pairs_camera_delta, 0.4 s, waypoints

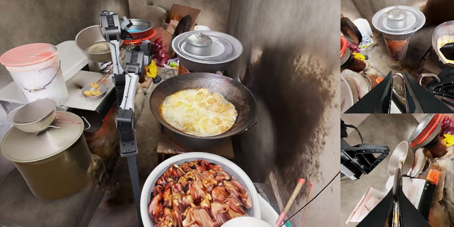R -256 -437 1549, -61 -44 66, 50 43 75, 7. L -279 -536 1578, 68 19 70, 47 63 -63, 24. Camera 948, 0 -78 -63

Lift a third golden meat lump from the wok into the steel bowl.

R: position x=-6 y=-13 z=-6 rotation rx=+4.5 ry=+1.4 rz=+1.1 grip=-7 | L: position x=+3 y=+44 z=+24 rotation rx=-6.9 ry=+3.4 rz=-3.1 grip=-1
